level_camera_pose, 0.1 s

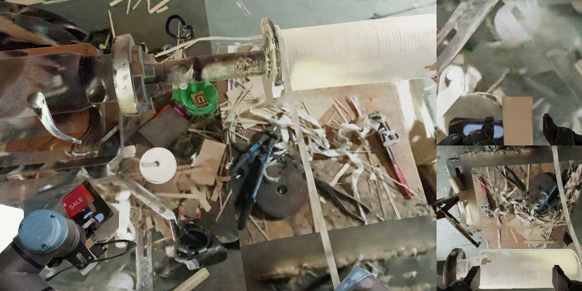R 428 711 298, -4 87 50, -100 0 -9, 88. L -333 1101 155, -8 99 7, -70 0 -71, 62. Camera 1153, 0 94 35, 100 0 0
R607678324496587550400500491088 L417775289492599507430500429062

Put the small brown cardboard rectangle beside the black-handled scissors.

L417782288492599508431500428062
